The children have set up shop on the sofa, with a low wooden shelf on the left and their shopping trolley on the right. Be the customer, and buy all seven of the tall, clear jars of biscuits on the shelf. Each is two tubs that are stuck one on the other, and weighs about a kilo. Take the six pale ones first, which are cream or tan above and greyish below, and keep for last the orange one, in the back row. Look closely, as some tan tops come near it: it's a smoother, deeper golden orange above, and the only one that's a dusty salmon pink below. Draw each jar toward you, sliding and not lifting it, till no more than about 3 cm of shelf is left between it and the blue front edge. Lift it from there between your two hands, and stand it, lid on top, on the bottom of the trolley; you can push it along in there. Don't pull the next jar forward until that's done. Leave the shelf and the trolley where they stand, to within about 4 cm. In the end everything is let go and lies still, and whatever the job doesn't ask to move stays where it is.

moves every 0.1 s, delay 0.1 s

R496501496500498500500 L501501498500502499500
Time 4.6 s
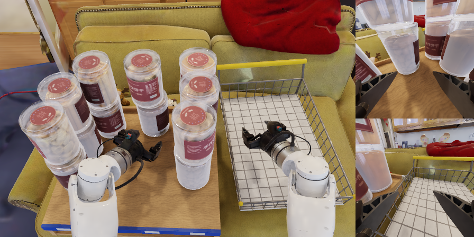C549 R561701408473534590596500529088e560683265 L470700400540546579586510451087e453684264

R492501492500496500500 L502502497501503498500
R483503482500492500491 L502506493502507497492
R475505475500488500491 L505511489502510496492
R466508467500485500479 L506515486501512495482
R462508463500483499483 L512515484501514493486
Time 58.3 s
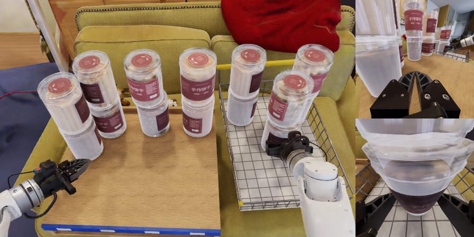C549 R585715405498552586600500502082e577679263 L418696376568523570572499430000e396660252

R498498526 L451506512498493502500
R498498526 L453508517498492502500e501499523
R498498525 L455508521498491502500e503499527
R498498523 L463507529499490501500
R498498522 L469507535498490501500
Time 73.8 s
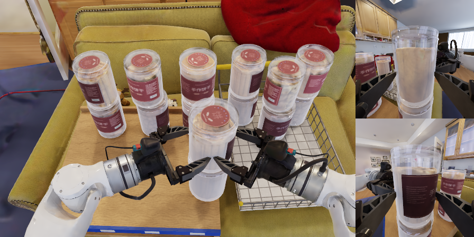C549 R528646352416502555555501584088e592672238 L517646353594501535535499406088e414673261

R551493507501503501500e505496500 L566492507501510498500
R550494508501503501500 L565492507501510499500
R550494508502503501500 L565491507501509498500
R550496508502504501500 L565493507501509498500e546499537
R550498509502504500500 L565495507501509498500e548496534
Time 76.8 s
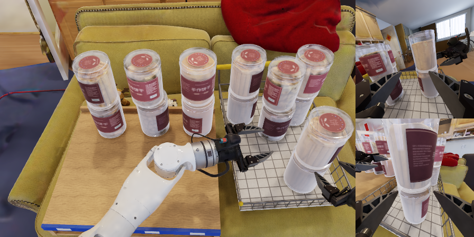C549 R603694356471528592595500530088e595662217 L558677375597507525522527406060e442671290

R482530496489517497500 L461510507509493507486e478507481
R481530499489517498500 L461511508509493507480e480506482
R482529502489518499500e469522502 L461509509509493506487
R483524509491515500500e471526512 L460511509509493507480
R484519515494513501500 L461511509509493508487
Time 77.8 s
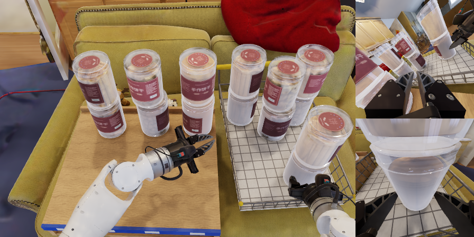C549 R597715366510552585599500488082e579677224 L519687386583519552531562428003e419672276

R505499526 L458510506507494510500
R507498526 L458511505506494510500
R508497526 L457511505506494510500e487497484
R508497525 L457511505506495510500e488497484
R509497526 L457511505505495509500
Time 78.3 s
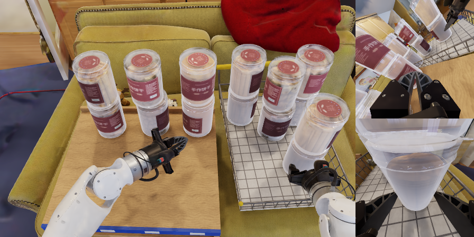C549 R600715377509552585599501489082e582678236 L498691390574525563525576440000e410669270

R509497526 L456511507505494510500
R509497526 L458511506505494510500
R509496525 L460511507505495510500
R509496525 L460511508504495511500
R509496526 L461511511503495511500
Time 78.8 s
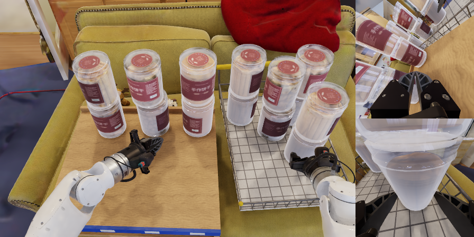C549 R604715389509552585599501489082e584678248 L477695395563530572516585450000e404665266

R509496526 L462511513504495511500
R509496526 L464511516504495511500
R509497526 L467510518503495511500
R509496524 L469509520502495511500
R508496522 L471509522502496511500
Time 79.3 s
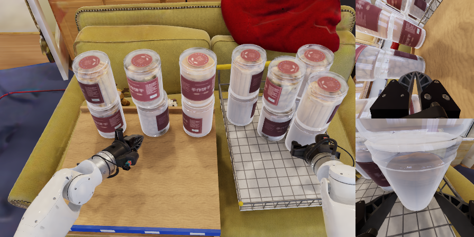C549 R608715400509552585599501489082e586676258 L460701403550537579502590457000e402663268

R506494511 L473508523502496511500
R504492501 L477508523502496510500
R502490488 L482506520502497508500
R501490479 L484506518501497507500
R500494480 L489504513500498505500
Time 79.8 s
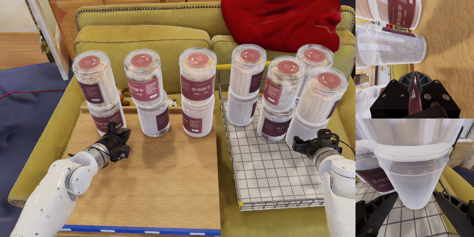C549 R609712399509552585599501489081e586675260 L449704414538541583488591460000e404662274

R501495485 L494503508
R501497493 L498502504e505504502
R502498498 L500502501
hold
L500503499
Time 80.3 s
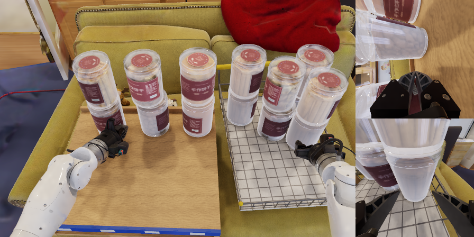C549 R608711395509552585599501489081e587676255 L447704416537542583487591460000e406662276

L501503499
L501503499
L500502499
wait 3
R493500497500499498500
R486499494500497496500
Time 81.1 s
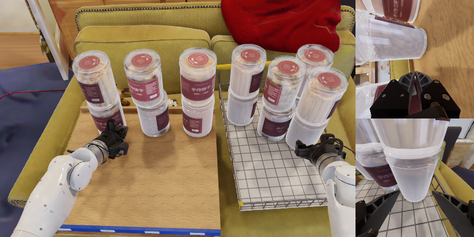C549 R609710395510551585599499489081e587676253 L447705416537542583487591460000e406662276

R469500489499492491492
R457500486499489487492
R443498487500486484480
R436498488500484482484
R432497494501483481474
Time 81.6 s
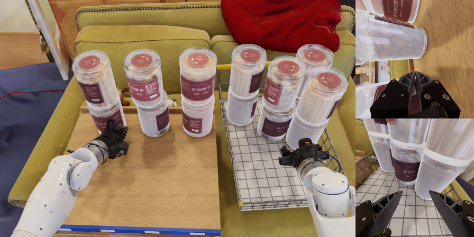C549 R587708390506550586597476508059e588675250 L447705416537542583487591460000e406662276

R433496501501483481481
R431495508501482481473
R431492514502482481481
R431493515503483482477
R430494514503483482485
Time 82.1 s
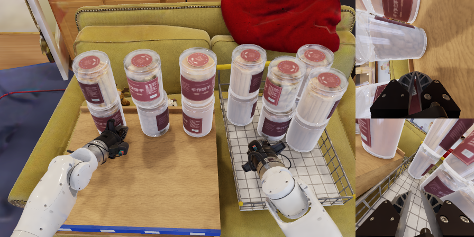C549 R555706395497548588576444532017e589674258 L447705416537542583487591460000e406662276

R429496512503483483489
R428496511504484483500e481499535
R430498510504484482495e477498535
R428499509504483482500
R436499514505484481500
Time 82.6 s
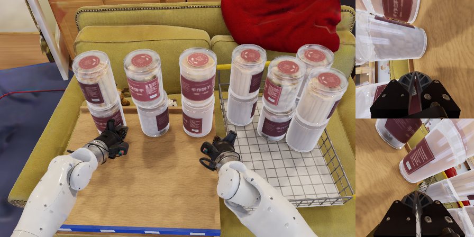C549 R521705401488545588543422546000e581671276 L447705416537542583487591460000e406662276

R439499518506484481500
R448498524506484481500
R455498529506484482500
R468498530506487484500e475485528
R475499528505490486500e476487522
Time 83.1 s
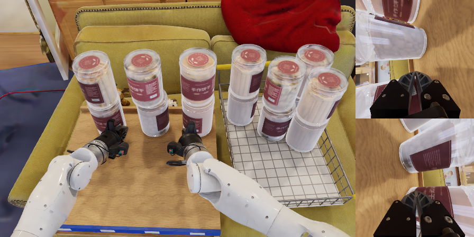C549 R498705413478542588504410544000e571665293 L447705416537542583487591460000e406662276

R484501519503493491500
R490499513502496495500
R496500506501498497500
R496499501
R497500499
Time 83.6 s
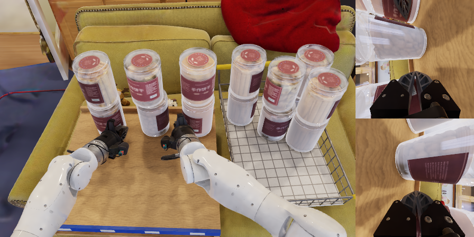C549 R494705419476542588493409541000e565661298 L447705416537542583487591460000e406662276

R497500499
R498500500
R498500500
hold
R498500499
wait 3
R498500503 L503500505
R496500507 L506500511
R494500514 L513498522
R493499520 L518497531
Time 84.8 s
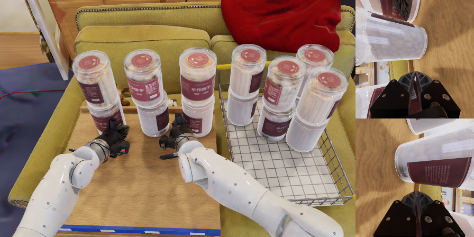C549 R491706422475542587491409542000e562660300 L449706420536543583487590459000e409662280

R493498521 L521496533
R494498520 L520495532501501501500
R491499514500498501500 L519496522501503501500
R489499509500496501500 L518495514501505500500
R492500498500492500500 L513497499501509500500
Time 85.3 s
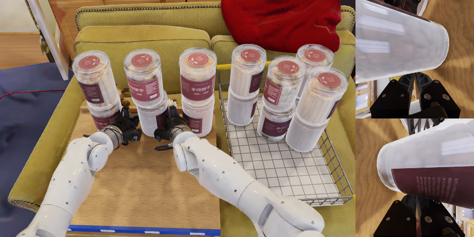C549 R486705429472542586491409541000e557657303 L458706431539543582485590460000e417661291

R492500488500488500500 L514497488501513500500
R501502476499486501500 L511498475500515499500
R499502467498484503500 L509498468499516497500
R499502463496488508500 L510500465496512493500
R500502462493493512500 L511501466493507489500
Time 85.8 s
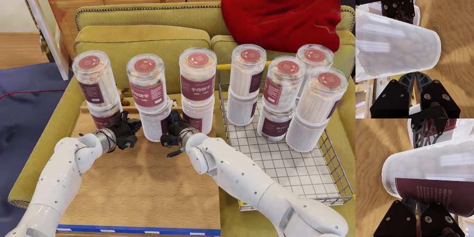C549 R486705419452542577486410540000e569659299 L461705420558542570481590461000e413659288

R502502463491497515500 L515501465490502487500
R503501464489500516500 L516501465488499485500
R505501464488502517500 L520502463488497485500
R505501463488503517500 L521502462488496485500
R506501463488504517500 L523502460488496484500
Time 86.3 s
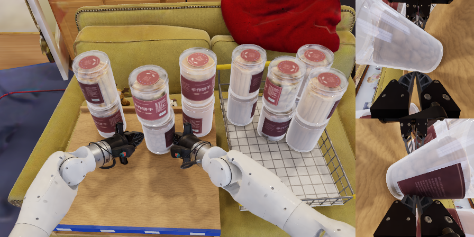C549 R490706403443540571511418556000e581664287 L464706404564540566507582443000e407663277

R506501462488504517500e516515467 L524502460487496484500e497512467
R505500461487504517500e515514466 L524502459487496484500e498512467
R505500460486503517500 L525501459487495484500
R504500460487503516500 L526502458487496484500
R505500460487503516500 L527501457487496484500
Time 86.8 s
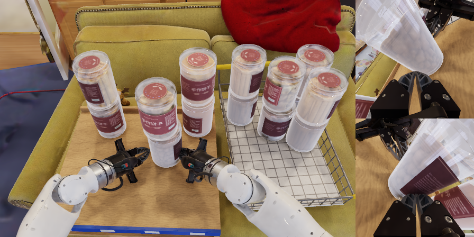C549 R495707386438538568538439569000e590668272 L471706387566538565535561429000e404666261

R506501460486503516500 L525502457486496484500
R513503465486505515500 L521502460487495485500
R515504467486506514500 L514503463487494486500
R514504465485505514500 L515502462486494485500
R514504466486505513500 L514502464486494486500
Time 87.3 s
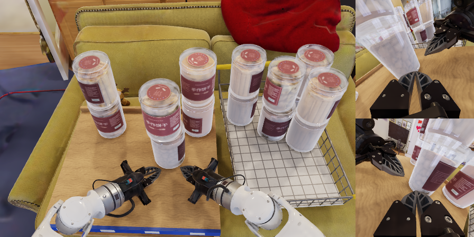C549 R498706367431535563557471577000e596669256 L480707367570536562555529422000e404668246

R514504468486505512500e508497466 L515502466487494487500e511504468
R512503471488504511500e506497470 L513502470489495488500e512504470
R511503474489503509500 L512501472490495489500
R511503478492502506500 L508501476493497493500
R510502481495501504500 L508500479495498495500
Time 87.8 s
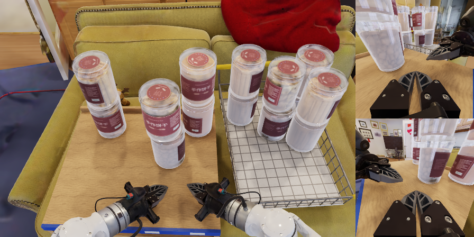C549 R502707353428534561564497577000e600666243 L486707353571534561564503424000e407668233

R513498485498499503500 L500496485498500497500
R516494489500498502500 L494492488
R523482490502497502514 L483480488503503498514
R527471487503495504506 L478469485504505495506
R525459482505494506540 L478459480505507494540
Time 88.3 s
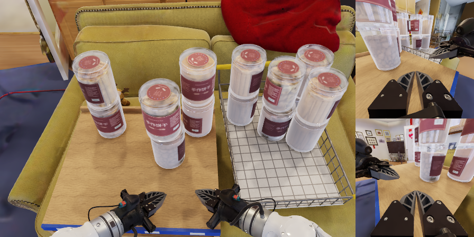C549 R510699346423528557560501580008e607658237 L481699346576528559561499421008e404664226

R520453477505493507539 L483451476506508493539
R506448475505491509540e514472487 L495446476507509492540e498488484
R497445477506490510540e507483490 L504444478507509491540e503496488
R491444485506491510537 L511442486507508490537
R489447491505492509521 L514444492507507491522
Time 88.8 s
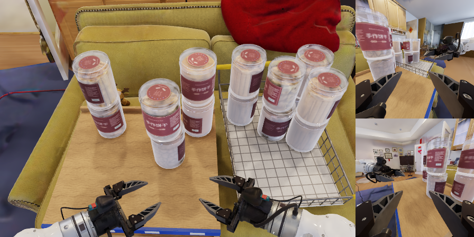C549 R512672335412508546546501589081e614646233 L480672335587508548548499412080e401658221

R490459497504495507507 L512459498505505494507
R493472501503497504500 L508472502503504496500
R497487502 L504486502502502498500
R499496501e498504500 L502495501
Re498504498
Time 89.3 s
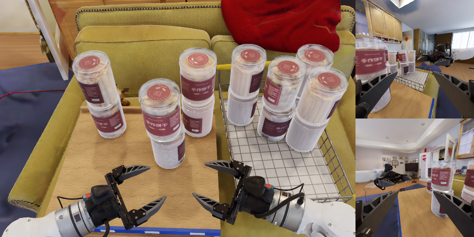C549 R509660334409500541541500591087e615645235 L483659334590500543543500410087e401659223

hold
hold
hold
R501504506 L498503506499500501500
R500508512499501499500 L495507511499499502500
R499516526499503497493 L487516524499497503493
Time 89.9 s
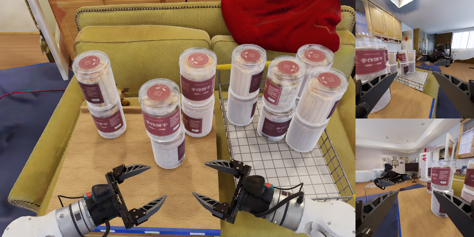C549 R509661337409501542542501591087e613649238 L482660336590501544544500410087e400659227

R499521536499504496493 L483523533498496504493
R498527547498504495480 L478529544497495506480
R497530554497505494483 L476532549496495506483
R496530557497505494472 L473533553496494506472
R496530557498505494480 L473533554496494507480e505511540
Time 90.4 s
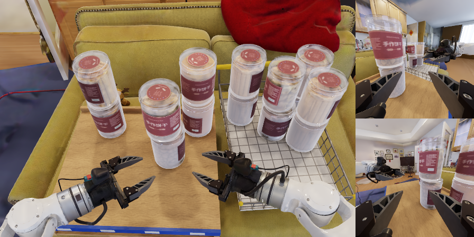C549 R509677360414513549549501587056e606659251 L472676357585511551551499414056e399662241

R497531557497505494471 L473532554497494507471e508511541
R498532556497505494481 L474530554497494505481
R496532556497505495473e467514540 L479531554496494505473
R494533556496505495482e464510541 L483531556496494505482
R489531553496505495486 L493530556496494505485
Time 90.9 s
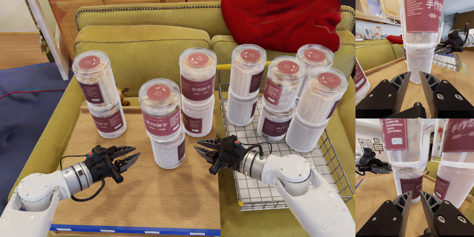C549 R509695388421525555557500582012e592667271 L461694384577525558560500420012e404666261

R487530550496505494494 L500529555496495505494
R485525540497504495493 L507524547497496504493
R486519532498503497500 L509519540497496503500
R491511520 L509512527498497502500
R494506511499501499500 L507507517
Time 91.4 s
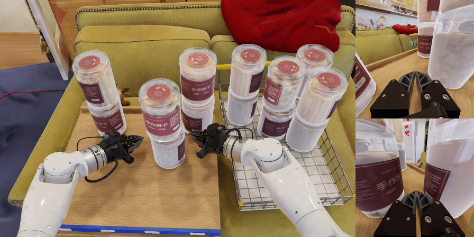C549 R503706406426533559562500578000e579667286 L464706405571534562566500425000e413666279

R497503504 L502503507
R497501501 L500501502
hold
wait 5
R497500500 L505500500
R493500500 L511500500
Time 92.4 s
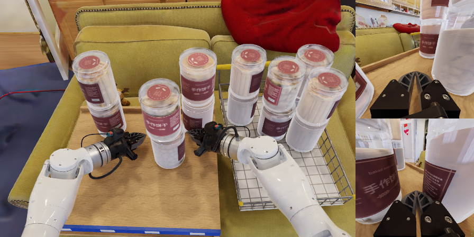C549 R503707407427534559563500578000e576666288 L465706407570534563566500425000e416667282

R486500498 L524501499
R481499498 L533503497
R480499494 L533502493
R482500490 L527502490
R491501481 L520502481
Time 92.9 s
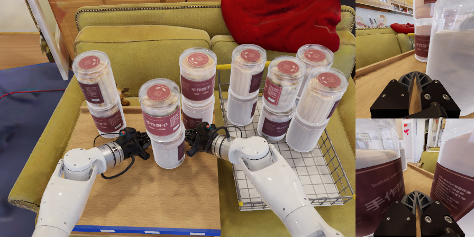C549 R495706406427534559563500578000e576668286 L477706406570534563567501425000e417669279

R498502473 L517502473
R510503465 L515503463
R515501460 L518504456
R516501456500501500500 L518505452498503499500
R514502454 L517504451498503499500
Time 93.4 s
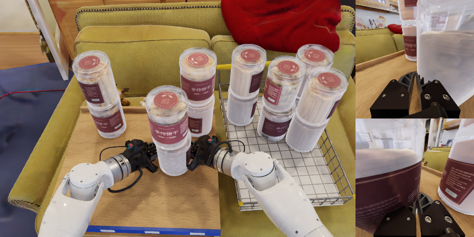C549 R498706390428534560564499577000e584671273 L483706390570534563566500425000e415673265

R514502453 L516504452e498506459
R514502453e520501458 L517504452e500505459
R514502454499500500500e518498458 L517503453
R513502454 L518503453499502500500
R512502457 L516504455
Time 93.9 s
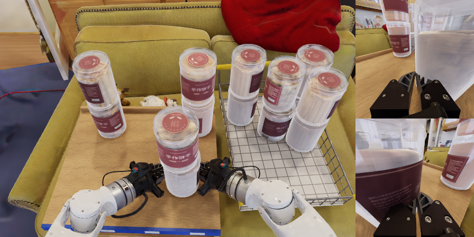C549 R506706369429534561565499576000e594671254 L489706369571534562566501425000e412674247

R511502460 L515504458
R510501465499500501500 L513503463499502499500
R509501469 L512502467
R508501473 L510502472
R507501476 L509501475
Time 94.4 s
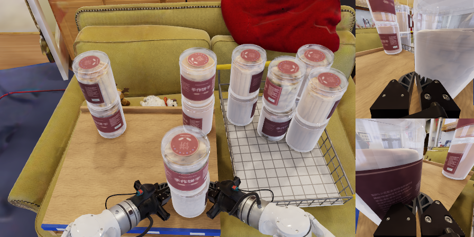C549 R511707353429534561565500576000e602664240 L493706354571534561565500424000e410671235

R510498481 L502498480500503499500
R513494485500498501500 L496495484501503498500
R520481486503496503514e514481486 L485483484502504497514e492489485
R527471486504495505507e517474484 L477472482503505496507e489484482
R524460481505494506540 L478458479505507494540
